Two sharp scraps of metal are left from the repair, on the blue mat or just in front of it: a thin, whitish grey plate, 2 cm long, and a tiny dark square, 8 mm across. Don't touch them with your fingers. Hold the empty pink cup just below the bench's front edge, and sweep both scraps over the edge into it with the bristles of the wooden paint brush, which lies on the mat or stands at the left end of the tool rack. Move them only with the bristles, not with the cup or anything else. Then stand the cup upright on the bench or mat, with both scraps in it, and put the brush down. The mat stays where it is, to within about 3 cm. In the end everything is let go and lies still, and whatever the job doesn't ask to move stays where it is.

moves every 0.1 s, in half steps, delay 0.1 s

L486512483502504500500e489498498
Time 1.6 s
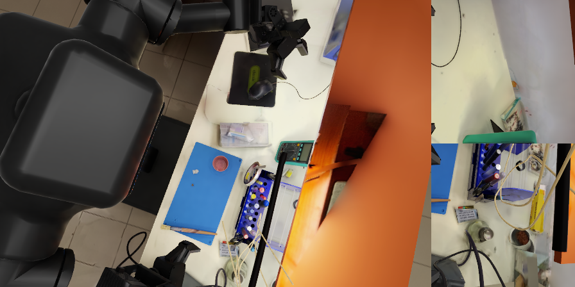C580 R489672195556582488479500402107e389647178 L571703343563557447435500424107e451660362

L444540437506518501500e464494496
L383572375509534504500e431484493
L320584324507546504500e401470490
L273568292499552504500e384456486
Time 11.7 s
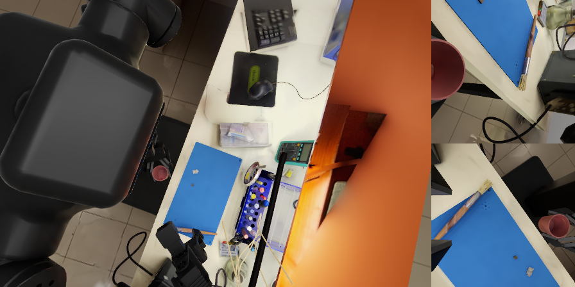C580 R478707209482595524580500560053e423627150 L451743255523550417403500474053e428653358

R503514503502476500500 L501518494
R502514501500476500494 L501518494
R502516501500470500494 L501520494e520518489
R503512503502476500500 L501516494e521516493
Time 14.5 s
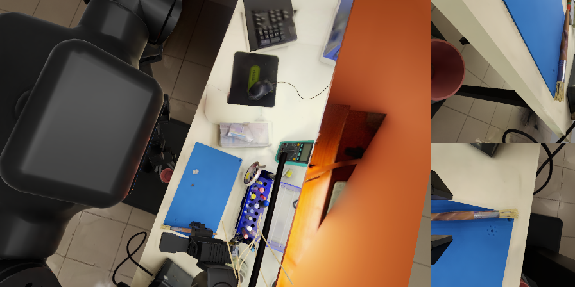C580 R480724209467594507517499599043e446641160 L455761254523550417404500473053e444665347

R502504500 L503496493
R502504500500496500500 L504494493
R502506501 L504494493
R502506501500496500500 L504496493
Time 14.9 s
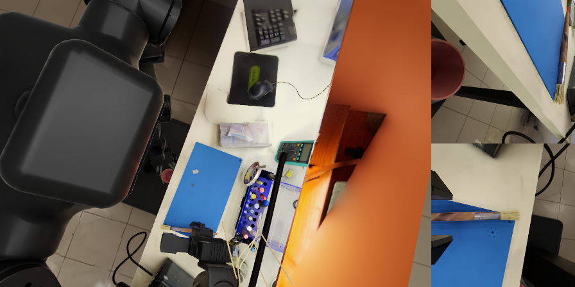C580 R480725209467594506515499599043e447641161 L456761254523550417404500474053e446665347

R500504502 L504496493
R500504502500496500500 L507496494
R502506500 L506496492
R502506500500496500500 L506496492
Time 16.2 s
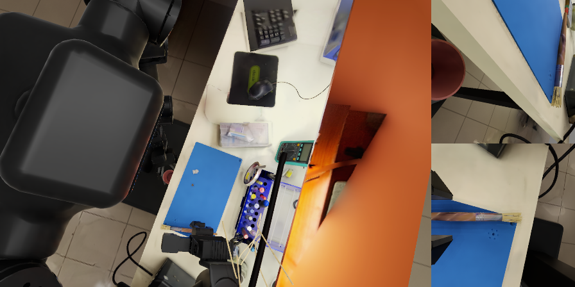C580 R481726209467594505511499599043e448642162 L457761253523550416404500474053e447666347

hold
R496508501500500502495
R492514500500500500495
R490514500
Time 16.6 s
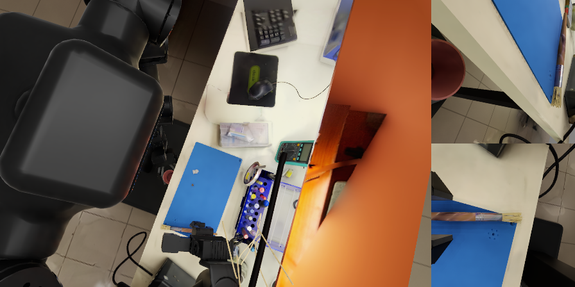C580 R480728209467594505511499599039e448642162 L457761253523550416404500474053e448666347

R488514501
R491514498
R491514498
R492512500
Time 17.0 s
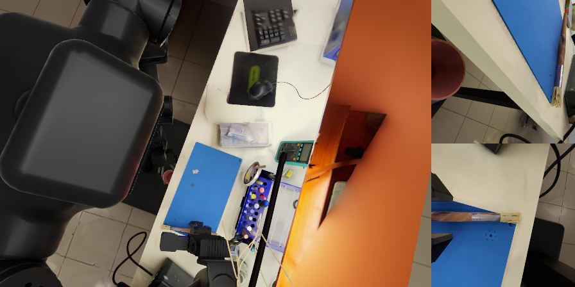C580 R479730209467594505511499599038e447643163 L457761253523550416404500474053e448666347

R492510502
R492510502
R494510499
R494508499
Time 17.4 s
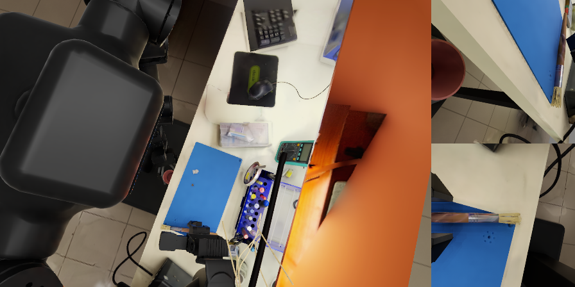C580 R478732209467594505511499599038e447643163 L457761253523550416404500474053e448666347

R494508501
R494506501
R496504501
R496506501
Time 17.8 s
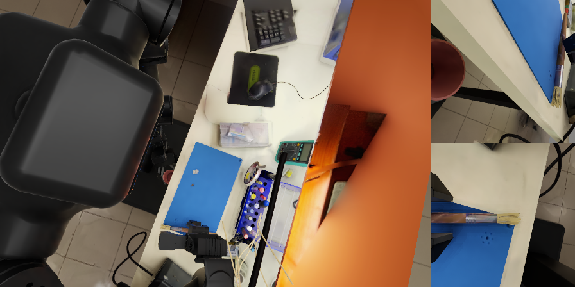C580 R477733209467594505511499599038e447644163 L457761253523550416404500474053e448666347

R496506501
R496506501
R496506501
R496506501
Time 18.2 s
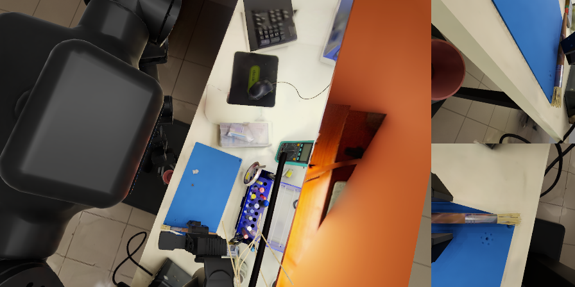C580 R477734209467594505511499599038e447644164 L457761253523550416404500474053e448666347

R496504501
R496504501
R496506501
R496506501
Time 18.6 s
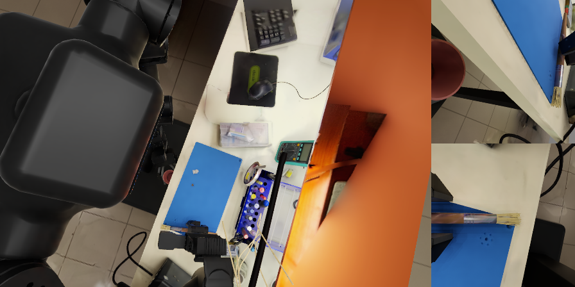C580 R477735209467594505511499599038e447644164 L457761253523550416404500474053e448666347

R496506501
R496504501
R496502501500502502462
R496502501500502502462
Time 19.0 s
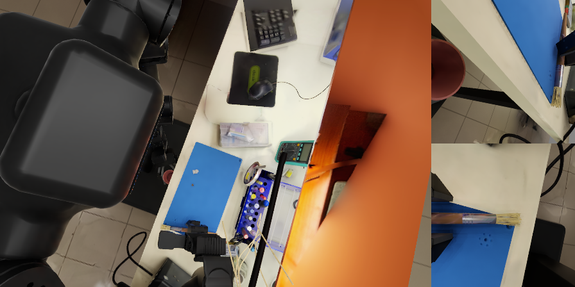C580 R476736209467594505511499599032e447645164 L457761253523550416404500474053e448666347

R499502502500500500474
R499500502500500500487
R500500502500500500487
R500500500500500500487
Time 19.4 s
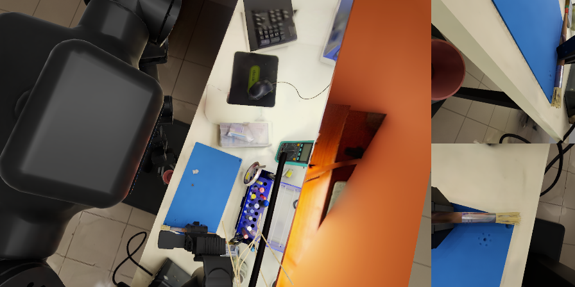C580 R476736210467594505512499599014e446644164 L457761253523550416404500474053e448666347

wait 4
R500488500
R500476500
R501478498
R505484503500518500490
R505488511500534500490
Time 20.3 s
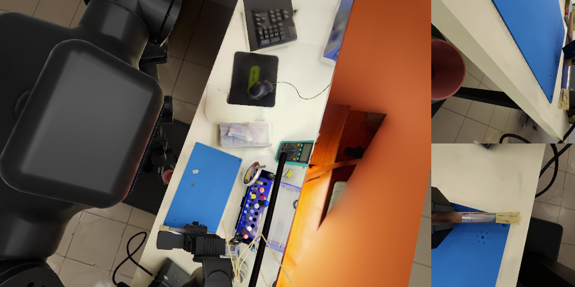C580 R476732210467594507516499599014e444644162 L457761253523550416404500474053e448666347

R499490515500538498490
R497492515498538499490
R498496517500540500490
R498498517500540500490
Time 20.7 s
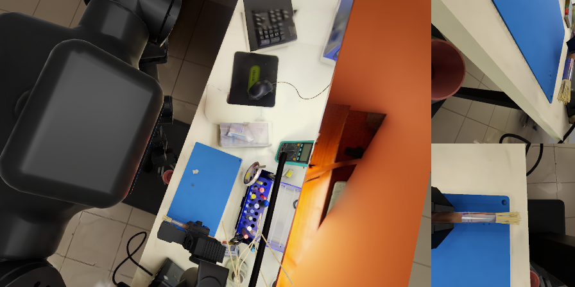C580 R477731214471595515543499590014e438643160 L457761253523550416404500474053e448666347

R497500515500540500490
R498498517500538500490
R497498515500540500490
R498498517500540500490
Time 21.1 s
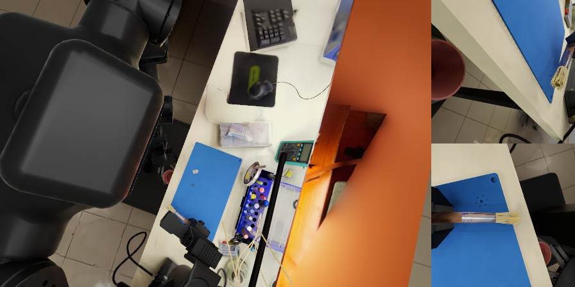C580 R478731217477595522567500574014e431643159 L457761253523550416404500474053e448666347

R498500517500538500490
R498498519500538500490
R498498517500540500490
R496498517500540500490
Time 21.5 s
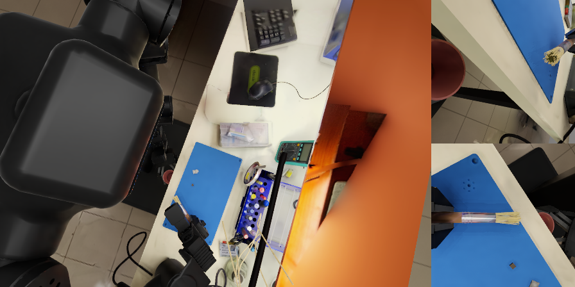C580 R478731220484595526586500552014e425643160 L457761253523550416404500474053e448666347

R496500517500538500490
R498500517500536500490
R496498511500522500490
R497498513502520500490
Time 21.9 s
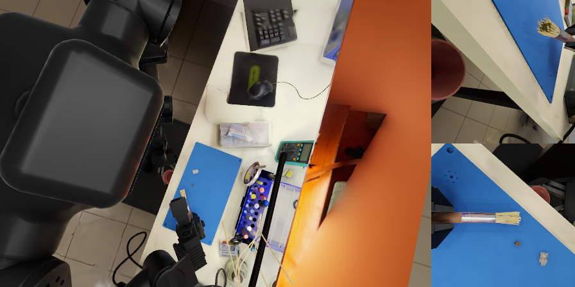C580 R478731222491595529595500531014e420644161 L457761253523550416404500474053e448666347

R503498512500526500490
R499498513500526500490
R502498516502522500490
R501500514502522500490
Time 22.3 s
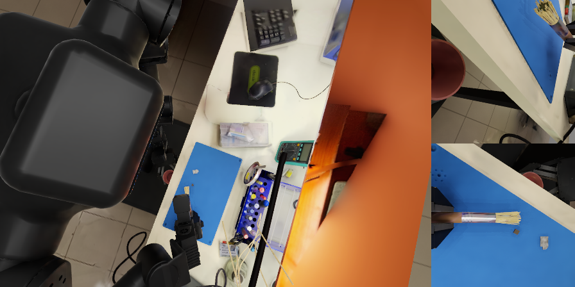C580 R478731224496596529599500513014e417646163 L457761253523550416404500474053e448666347

R501498514500520500490
R499498513500518500490
R503498512502516500490
R502500508502514500490
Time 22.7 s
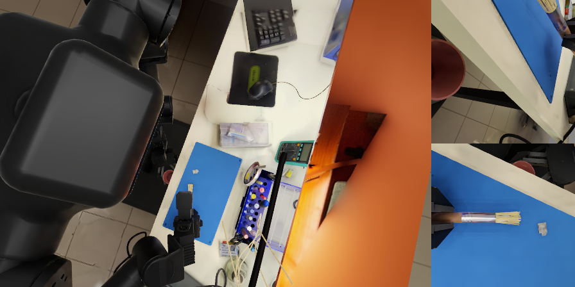C580 R478731226500596529600500500014e414647165 L457761253523550416404500474053e448666347

R502500508500514500490
R500498508500514500490
R502498510501512498490
R502500508500512498490
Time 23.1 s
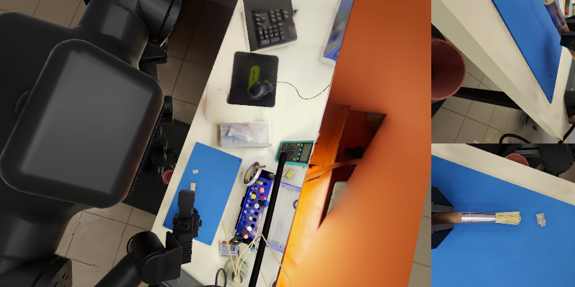C580 R479732227504596529600499491014e413649167 L457761253523550416404500474053e448666347

R499500506500508500490
R502498508502506500490
R503498505502510500490
R502498508500512500490
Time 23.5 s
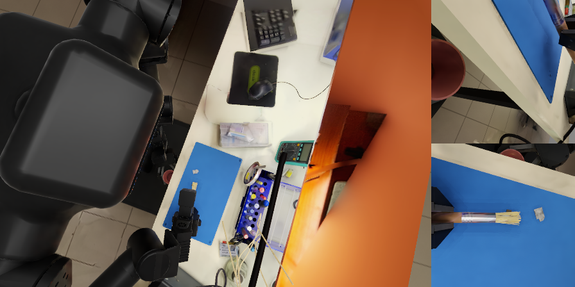C580 R479732227505596529599499485014e412650168 L457761253523550416404500474053e448666347

R500500508500512500490
R502500510502512500490
R502500508502512500490
R501498506500510500490
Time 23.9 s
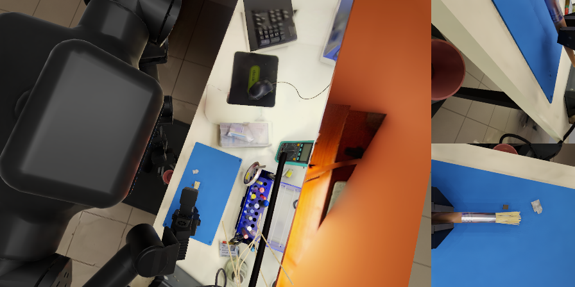C580 R479732229508596528597499476014e410651170 L457761253523550416404500474053e448666347

R501498504
R503498503
hold
hold
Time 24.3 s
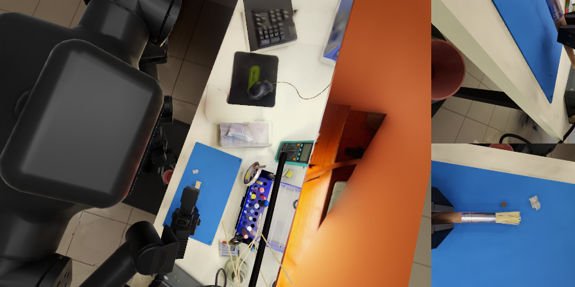C580 R479732229508596528596499474014e410652171 L457761253523550416404500474053e448666347

hold
R499512502496500501490
R496524501492500502490
R494522501494500501490
R487510505494500501490
R477504507
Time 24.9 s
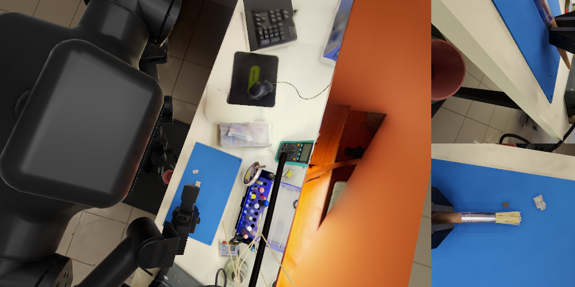C580 R478735229509597523596498473014e410654173 L457761253523550416404500474053e448666347

R468502512497500503490
R467502510497500503490
R469502509497500503490
R473502508
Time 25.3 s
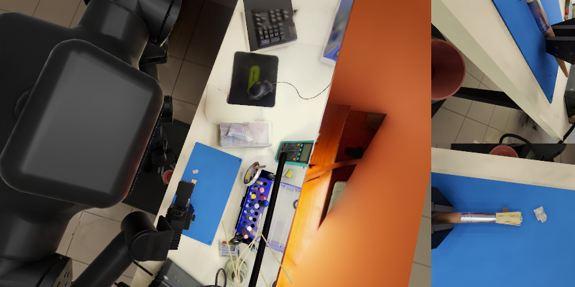C580 R473735231508598520596498473014e409654174 L457761253523550416404500474053e448666347

R477502507497498503490
R479500505
R479502507497500503490
R481502506
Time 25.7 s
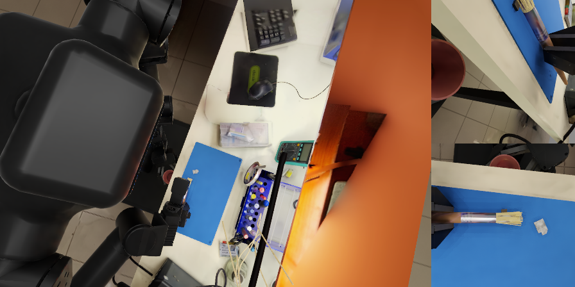C580 R470735232507598518596498474014e408654175 L457761253523550416404500474053e448666347

R483502506
R481502506
R486500503498500500490
R488500501
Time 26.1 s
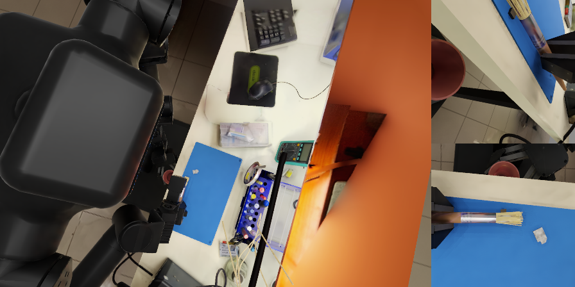C580 R467735233507598517596498473014e407654175 L457761253523550416404500474053e448666347

R488502503
R488502503499500502490e505500497
R488502503e508500498
R488502503
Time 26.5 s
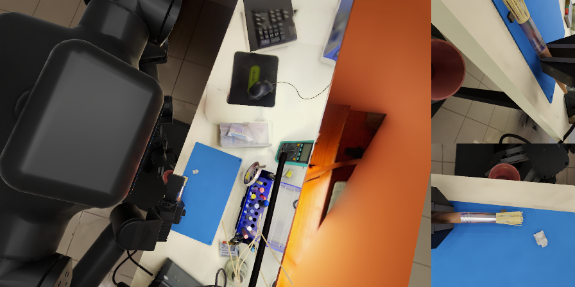C580 R466735234507598516596498473014e407654175 L457761253523550416404500474053e448666347

R486502501
R488502501499500502490
R490502500
R490502500
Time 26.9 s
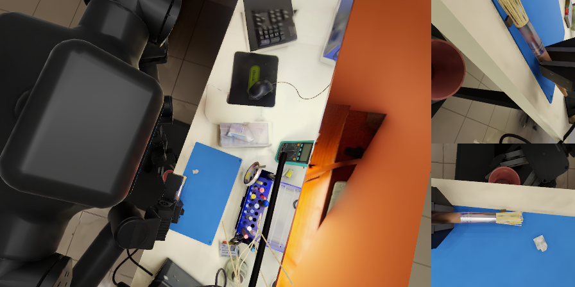C580 R465735234506599516596498473014e407654175 L457761253523550416404500474053e448666347

R492502502
R490502502498498500490
R488502503
R488502503
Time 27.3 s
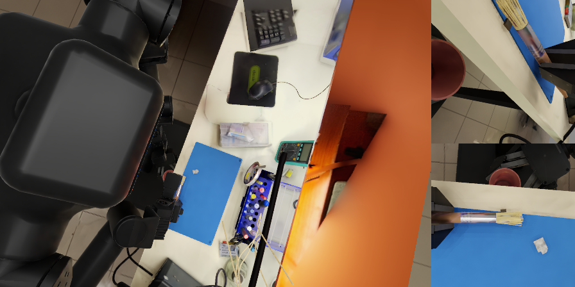C580 R464735234506599515596498474014e407654175 L457761253523550416404500474053e448666347

R490502502
R492502500499500502490
R490502500
R494502501
